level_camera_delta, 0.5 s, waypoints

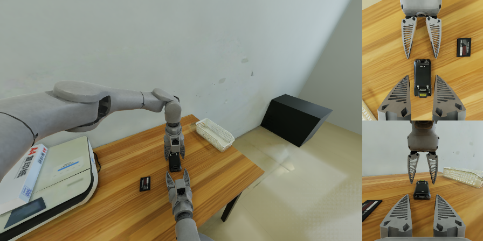R -21 641 415, -14 29 95, 99 -1 15, 87. L -33 611 491, 0 100 0, -99 0 -14, 85. Base. Camera 666, 0 58 81, 100 0 0

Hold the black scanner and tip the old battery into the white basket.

R500500500500500500499 L498501500500500500499
